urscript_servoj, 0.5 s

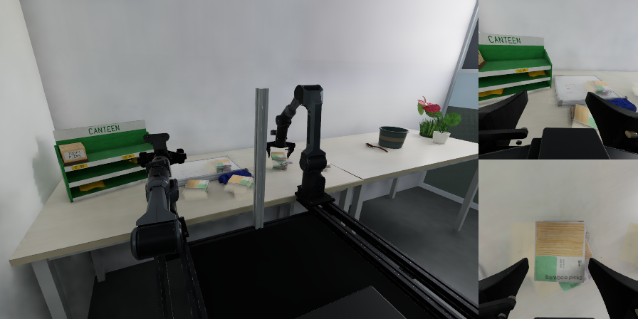R joints -6 101 -53 -10 30 24, 354 -356 73, 28 -13 -95, -41 -91 0, 99. L joints -6 -1 -1 -6 16 1, 169 275 213, 98 -9 -18, -9 -100 2, 100. Camera -714 328 519, 86 -36 -36, -38 -93 1
servoj([-0.1037, 1.7665, -0.9334, -0.1720, 0.5274, 0.4242]) # right
rq_move(1) # right
servoj([-0.1102, -0.0161, -0.0133, -0.1062, 0.2843, 0.0200]) # left
rq_move(0) # left

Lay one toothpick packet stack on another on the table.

servoj([-0.1017, 1.7788, -0.9088, -0.1846, 0.4947, 0.4428]) # right
rq_move(74) # right
